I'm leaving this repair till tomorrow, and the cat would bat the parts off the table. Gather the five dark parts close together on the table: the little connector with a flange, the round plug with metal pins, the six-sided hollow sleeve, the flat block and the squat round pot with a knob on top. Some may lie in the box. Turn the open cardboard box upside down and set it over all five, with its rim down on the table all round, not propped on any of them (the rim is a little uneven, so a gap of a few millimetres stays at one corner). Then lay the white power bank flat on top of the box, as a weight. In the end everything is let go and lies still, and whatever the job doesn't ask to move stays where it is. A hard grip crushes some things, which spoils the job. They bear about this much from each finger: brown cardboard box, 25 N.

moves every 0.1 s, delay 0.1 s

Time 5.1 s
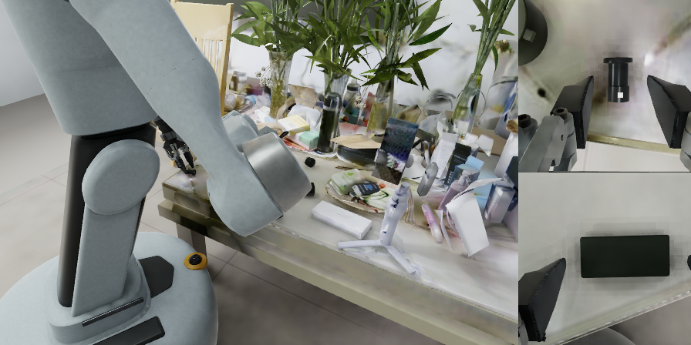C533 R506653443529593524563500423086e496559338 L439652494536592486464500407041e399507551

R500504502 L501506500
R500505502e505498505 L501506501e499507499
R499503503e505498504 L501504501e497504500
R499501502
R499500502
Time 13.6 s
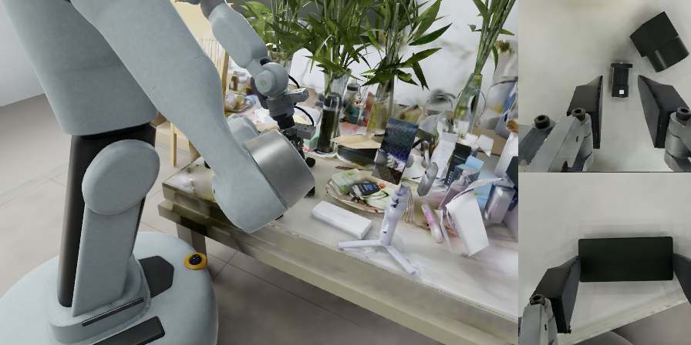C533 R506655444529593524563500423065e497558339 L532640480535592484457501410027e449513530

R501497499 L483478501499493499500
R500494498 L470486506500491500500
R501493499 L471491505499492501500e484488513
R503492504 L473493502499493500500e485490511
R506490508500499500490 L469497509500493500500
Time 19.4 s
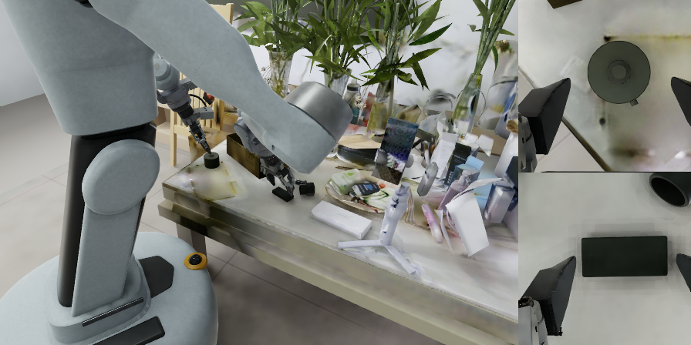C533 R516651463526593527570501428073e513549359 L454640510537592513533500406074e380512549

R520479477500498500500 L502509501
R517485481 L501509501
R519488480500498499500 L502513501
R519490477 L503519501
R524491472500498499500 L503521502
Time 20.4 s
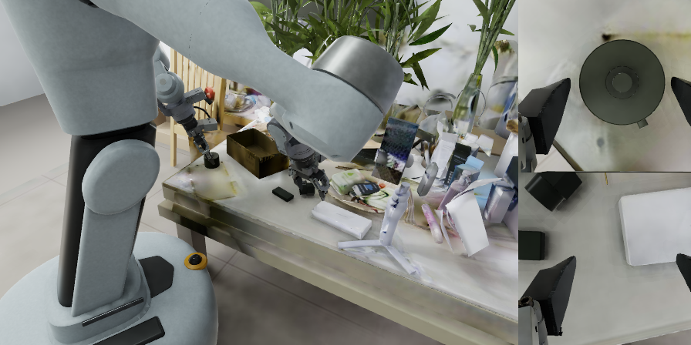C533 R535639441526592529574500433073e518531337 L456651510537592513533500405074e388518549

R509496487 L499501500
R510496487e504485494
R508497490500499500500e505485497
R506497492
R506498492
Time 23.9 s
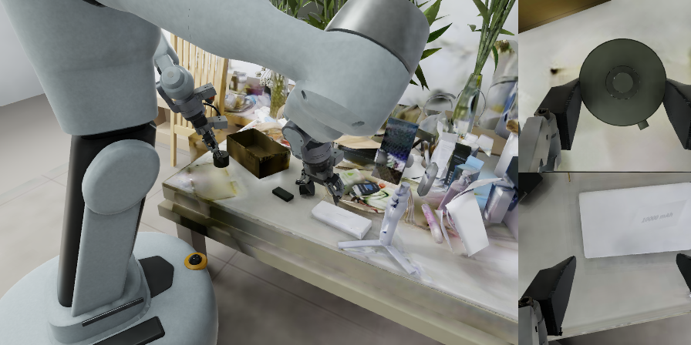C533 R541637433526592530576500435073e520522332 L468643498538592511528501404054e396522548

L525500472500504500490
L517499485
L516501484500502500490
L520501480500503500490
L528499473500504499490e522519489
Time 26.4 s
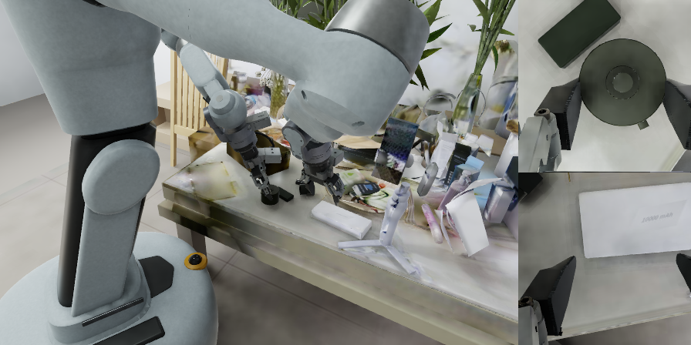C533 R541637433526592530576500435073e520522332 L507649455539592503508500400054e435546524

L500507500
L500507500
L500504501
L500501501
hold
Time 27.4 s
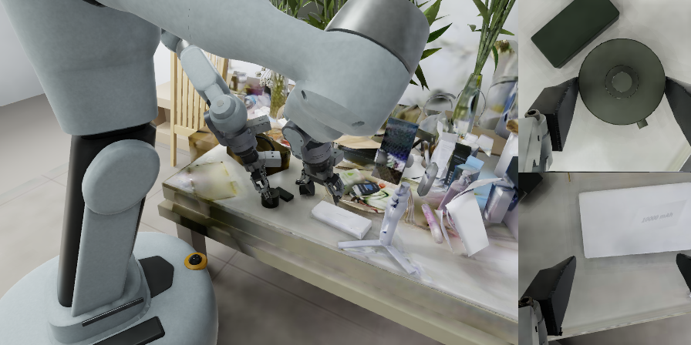C533 R541637433526592530576500435073e520522332 L507651455539592503508500400062e435547524

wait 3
L501494500
L501489500
L502477501500502500500
L501468502500504500500
L508467509500509500500
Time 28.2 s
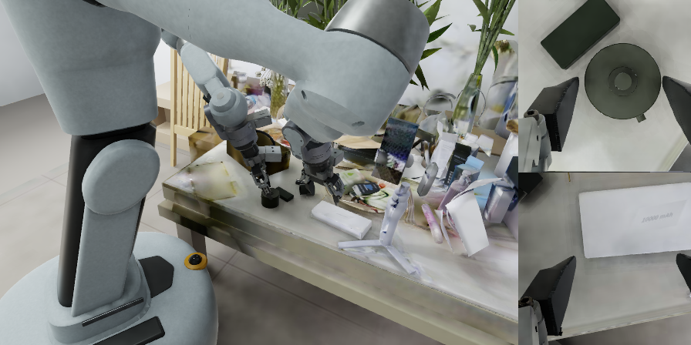C533 R541637433526592530576500435073e520522332 L507643456538592503505501400062e435542527

L512472515500513501500e498474518
L517484526501513502500e500472517
L520495530501514502500
L517501529502511501500
L516504532503510501500
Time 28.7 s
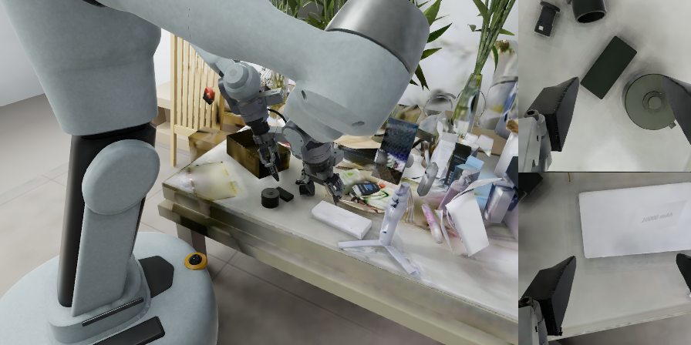C533 R541637433526592530576500435073e520522332 L514636465536593494483501401062e436531533

L517505530502512502500e515467504
L519505534502511502500e518464502
L522503536503511501500
L519505534502512502500
L518505533502511502500
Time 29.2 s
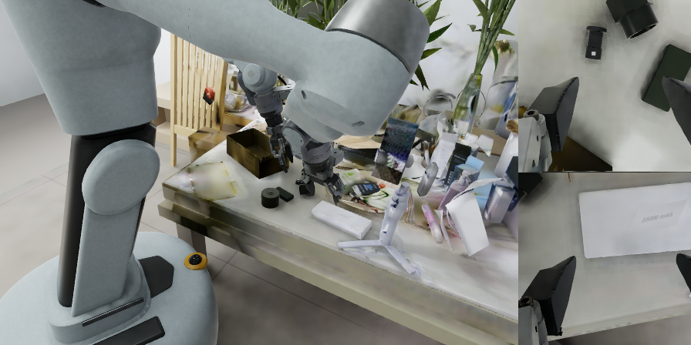C533 R541637433526592530576500435073e520522332 L523638479530594487459501409062e442517534

L520505535502511502500e521474491
L520505534502512502500e524474487
L521503537503511501500
L520504537502511501500
L519505533502512501500
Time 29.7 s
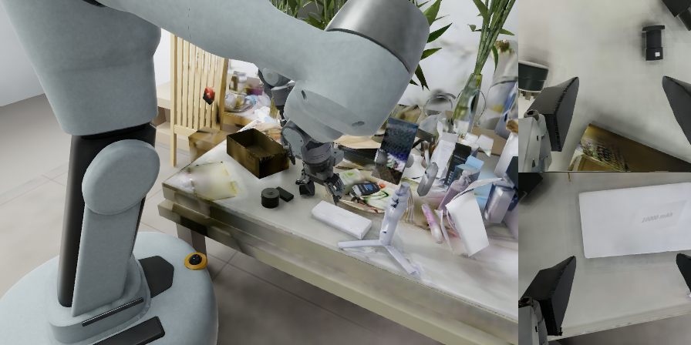C533 R541637433526592530576500435073e520522332 L532640493524596482440500420062e450509530

L519503533503510501500
L513502523502505501500
L510502519501504500500
L508503515501506501500
L507504515501505501500
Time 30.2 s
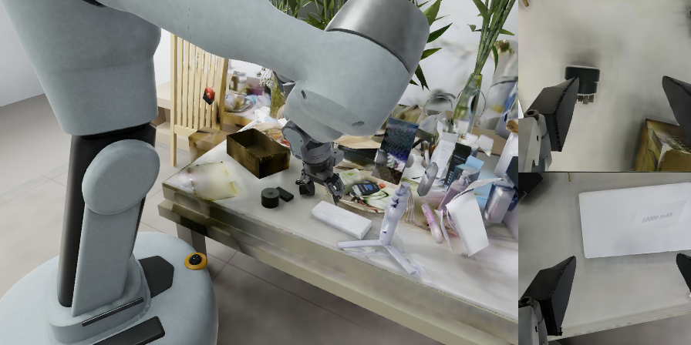C533 R541637433526592530576500435073e520522332 L538641503520596481429501429062e455510525

L507502513501504500500
L504503512501503501500
L504503508501503501500e499511498
L503502504e497510501
L502502503
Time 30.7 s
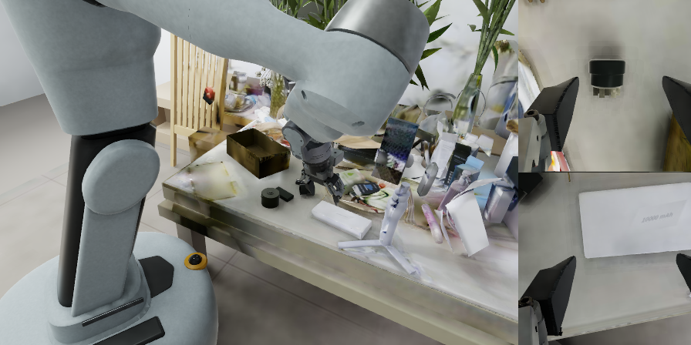C533 R541637433526592530576500435073e520522332 L541642507518597481425501434062e457512522

L502502506500501500500
L503502507500503500500
L502502505
L500502504
L499502501
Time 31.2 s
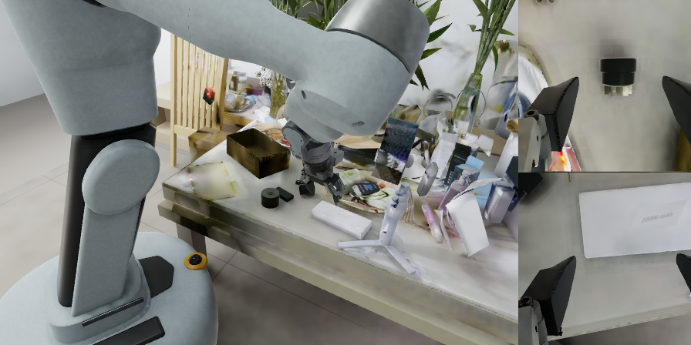C533 R541637433526592530576500435073e520522332 L542642510518596481424501435062e458514522

L499502499
L498502499
L498501500
hold
hold
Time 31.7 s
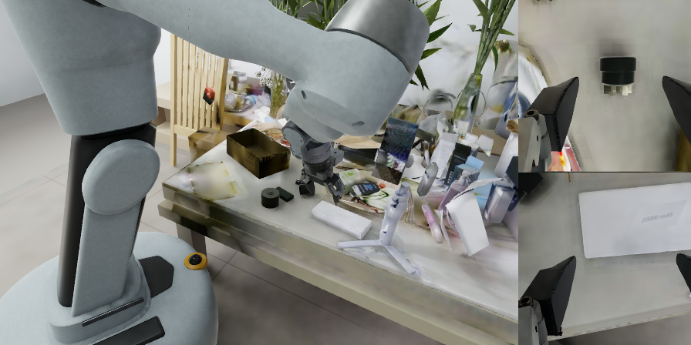C533 R541637433526592530576500435073e520522332 L542642509518597481424501435062e458515521

hold
L501506500500500501488
L502511499500500501488
L502515499500500500491
L501515500
L501513501
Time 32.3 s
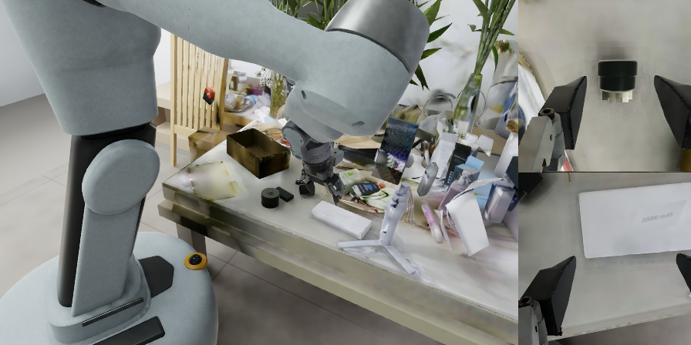C533 R541637433526592530576500435073e520522332 L542647509517597480424500436051e459519519

L502510499e498516496
L502508500e497514497
L502506498
L502505501
L503505498
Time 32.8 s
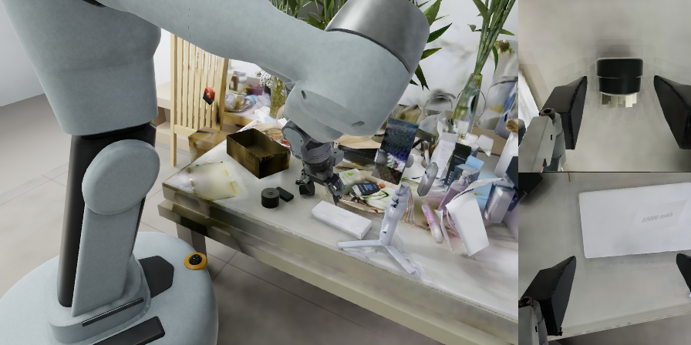C533 R541637433526592530576500435073e520522332 L542651509517597481424500436051e458524517

L502506498
L501505499
L501502500
Le497505501
Le497504501
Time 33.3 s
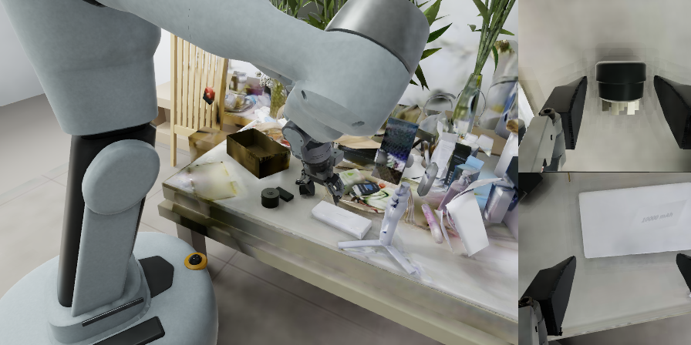C533 R541637433526592530576500435073e520522332 L543653509517597481423501436051e459526515

L501500498
hold
hold
hold
hold
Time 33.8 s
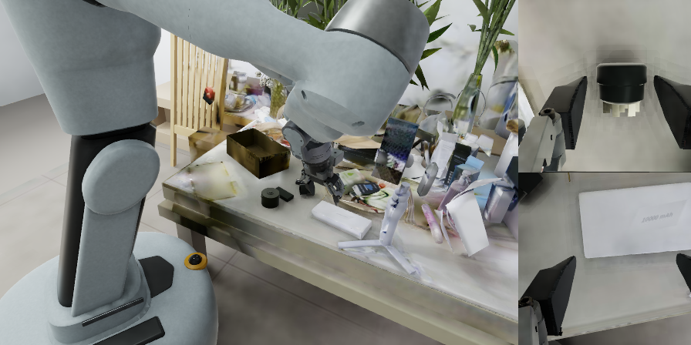C533 R541637433526592530576500435073e520522332 L543653509517597481423501436051e458527515

hold
hold
hold
L500500500500499500460
L500500500500499500460
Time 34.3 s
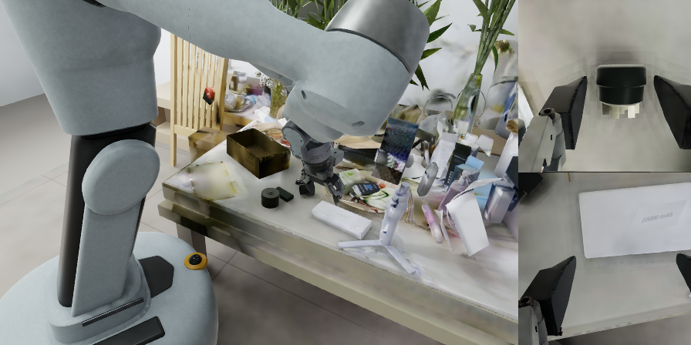C533 R541637433526592530576500435073e520522332 L543653509517597481424500435041e458527515

L500500500500500500460
L500500499500500500468
L500500500500500500468
L500500500500500500468
L500495500
L500489500
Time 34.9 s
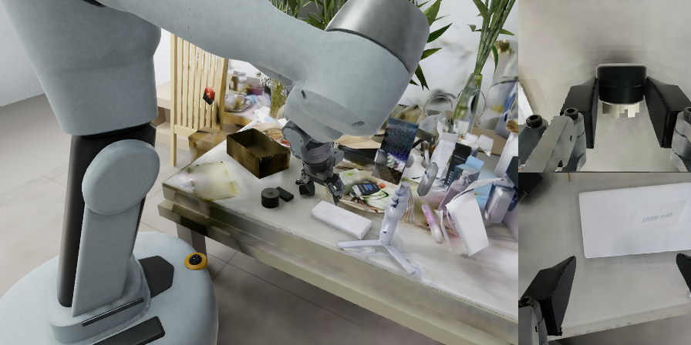C533 R541637433526592530576500435073e520522332 L543653508517597481424500435033e458525517

L498481496
L495477491
L487481478499503500490
L481486469499504500490e484489521
L484492474499503500490e487496515
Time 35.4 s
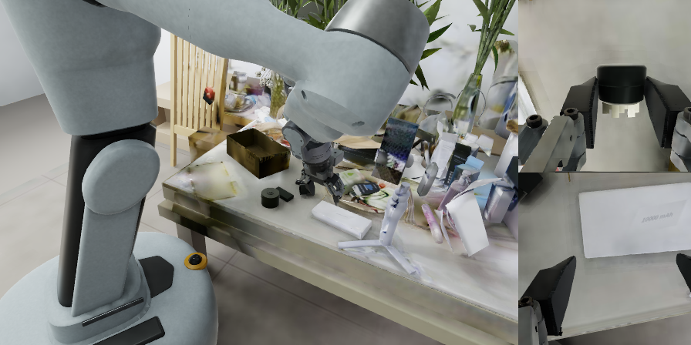C533 R541637433526592530576500435073e520522332 L539645505517597482423501436033e455519523

L484496472498503500490
L480501472
L477501469500503500490
L479504469500503500490
L483506473499503500490
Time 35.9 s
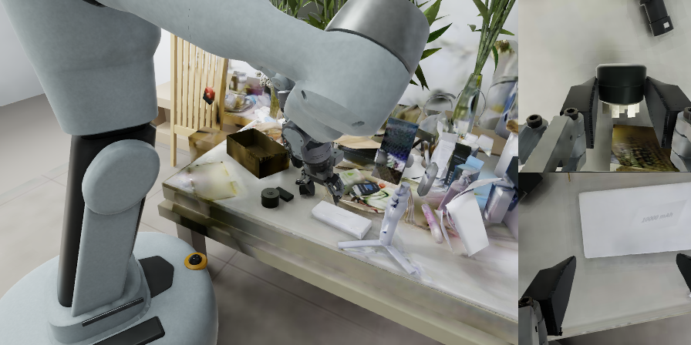C533 R541637433526592530576500435073e520522332 L529645491516597481421501439033e449518528

L486508480
L488507486
L492507490500501500490
L495507492
L496507495
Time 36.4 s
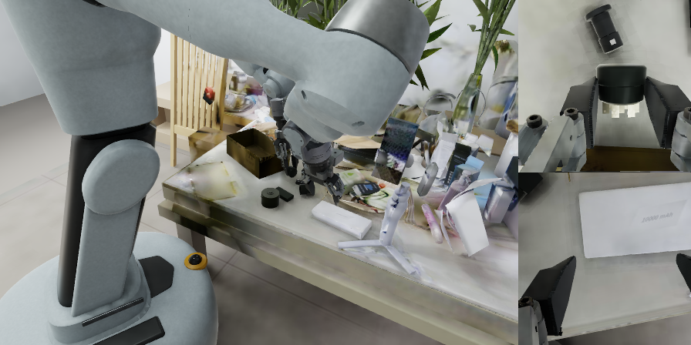C533 R541637433526592530576500435073e520522332 L524649484516597480420501440033e448520529

L496506494e505498496
L497506495e506497496
L498504498
L500504500
L500505500
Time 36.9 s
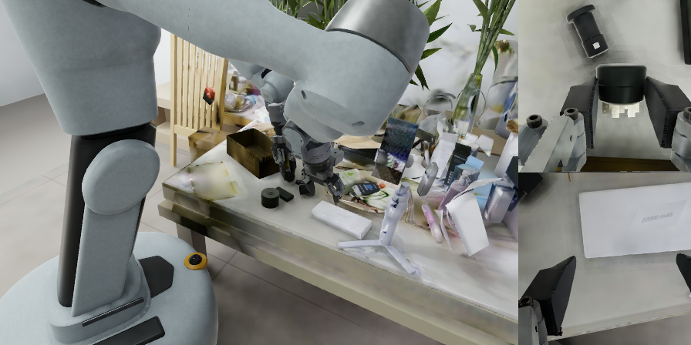C533 R541637433526592530576500435073e520522332 L523652482516597479419501441033e449520528

L500505500
L500503501
hold
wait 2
R500500500500500500491 L500501500500501500514
R500500500500500500491 L500501500500501500509
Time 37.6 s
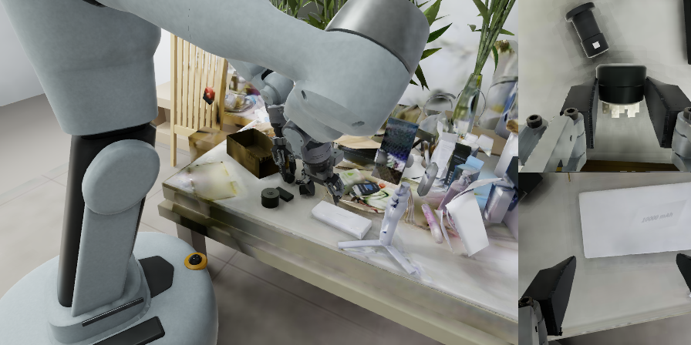C533 R541637433526592530576500435072e520522332 L522653482516597479419501441033e450521527

R500500500500500500493 L500500500500500500507
hold
hold
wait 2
R499500503500498500500 L500494500
R499501505500497500500 L500489500
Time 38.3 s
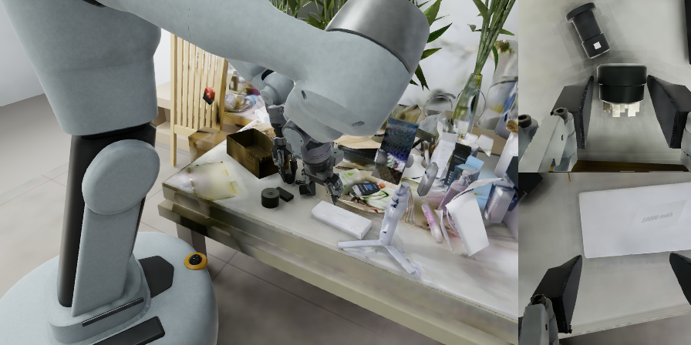C533 R541637433525592530577500436064e520521333 L522653482515597479419500441041e449520528

R498502511500493500500 L502475500
R497502516499490501500 L502465500
R499502513499493500500e510492515 L503470499
R500502515500492500500e511490517 L500471501500501500500
R497504517499488500500 L497468503e499470506
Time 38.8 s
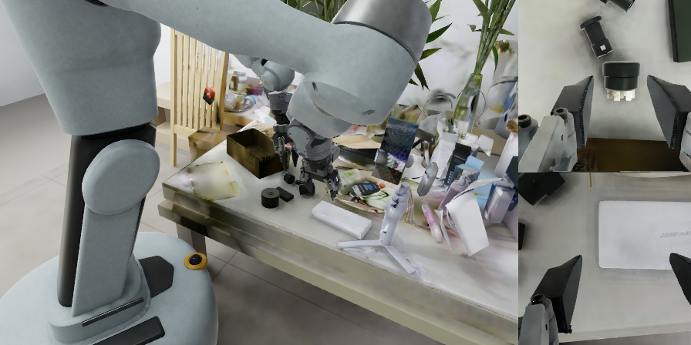C533 R540637439521592532584500445064e523520337 L522641483515597480419501441041e448513531

R498503517499488500500 L501466506e500467505
R498503520499487500500 L497475517502501500500
R497504523499485500500e513489530 L491483527
R499503518499489500500e512486527 L493489523
R501502513499491499500 L494496524501500501500
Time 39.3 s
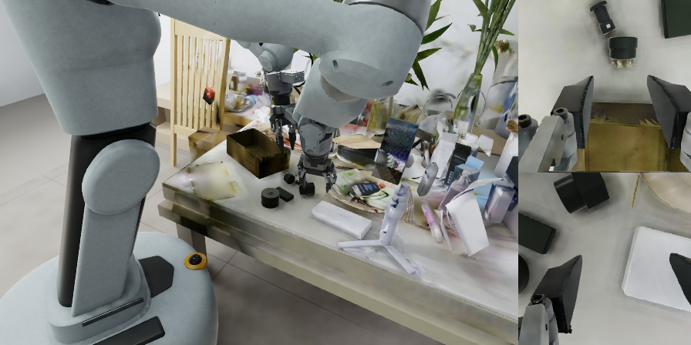C533 R537639449512593535594500466064e527517347 L520629490515597481419501442041e445502535

R500503514499490500500 L491502528e494490504
R497503518499488500500 L490504540e491490506
R501502512499493499500e507487523 L494502528
R500502511499493500500e507485525 L495501526
R499503514499489500500 L493502529501501500500
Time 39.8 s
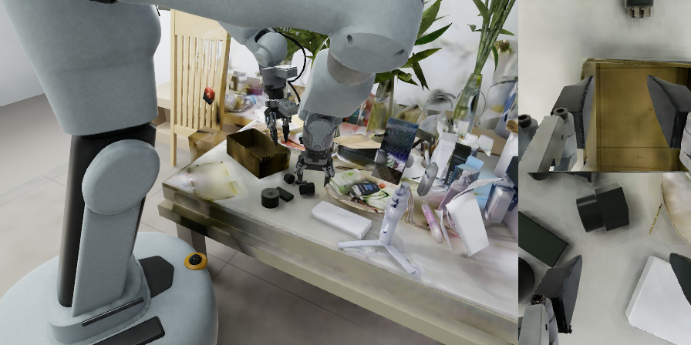C533 R536640455506593535598500481064e530513358 L516630502513597481418500442041e441498538

R501503516499489499500 L491504539
R501502511499493499500 L495502527
R500501510500495500500e503490520 L496501522
R500501509500495500500e503488521 L497501520501500500500
R501501507499494499500 L496501521
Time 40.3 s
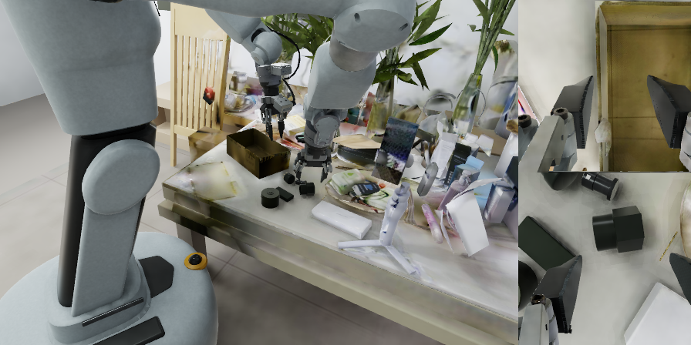C533 R535641461501593535600500496064e532510367 L512632515513597482418500443041e437498540

R501502505499495499500 L497500516
R500501506500497500500 L498500513
R500500506500498500500 L499500511
R501500504e501492512 L500500508
R500500503500498500500e501491513 L499500507
